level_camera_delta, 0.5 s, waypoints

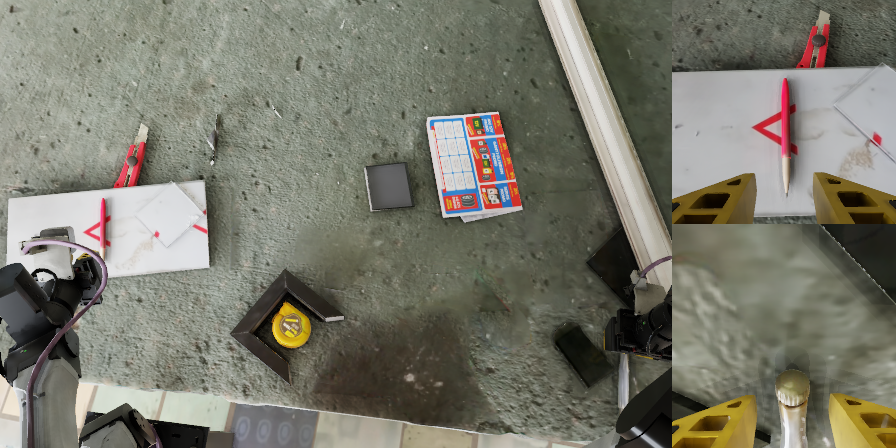R 503 1036 138, -3 99 -14, 98 0 -19, 37. L -424 939 272, -7 60 80, 100 0 9, 29. Camera 1053, 0 94 33, 100 0 0

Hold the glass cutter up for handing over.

R500500500500499500466 L522498494500503500513
